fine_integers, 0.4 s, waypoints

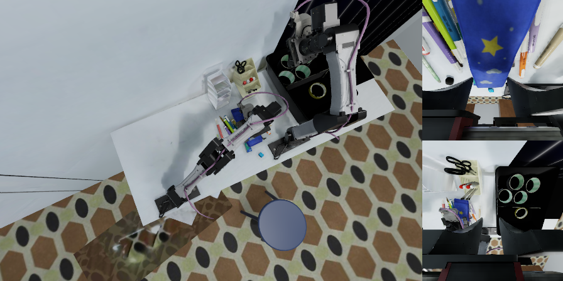R 271 -361 307, 49 -2 -87, 1 -100 2, 40. L 108 -149 42, 12 0 -99, 0 -100 0, 86. Camera -23 149 1023, 20 -10 -98, -44 -90 1
27096,-36105,30694,30219,171,7878,4006,10811,-14900,4247,31340,20,1822,8564

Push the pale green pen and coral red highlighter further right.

27236,-35681,30587,30431,285,7962,4048,10739,-14620,3905,31539,268,1838,8700
